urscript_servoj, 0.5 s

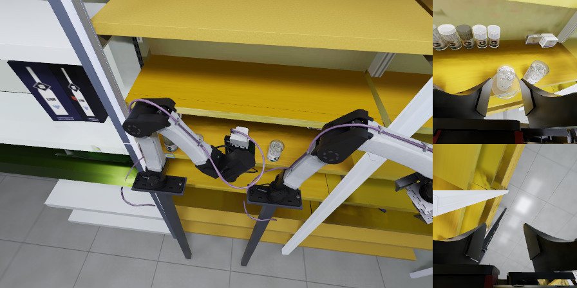R joints -106 102 95 -63 -26 -34, -51 -608 176, 34 -40 -85, -90 -42 -16, 78. L joints -94 91 37 23 -78 -37, 138 -96 136, 96 -25 -11, -24 -96 13, 58. Camera -421 -54 841, 61 8 -79, 12 -99 0
servoj([-1.8517, 1.7873, 1.6517, -1.0996, -0.4496, -0.5947]) # right
rq_move(26) # right
servoj([-1.6431, 1.5820, 0.6490, 0.3977, -1.3576, -0.6509]) # left
rq_move(84) # left

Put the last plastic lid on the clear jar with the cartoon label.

servoj([-1.6263, 1.7047, 0.8646, -0.0594, -1.3676, -0.9311]) # left
rq_move(118) # left
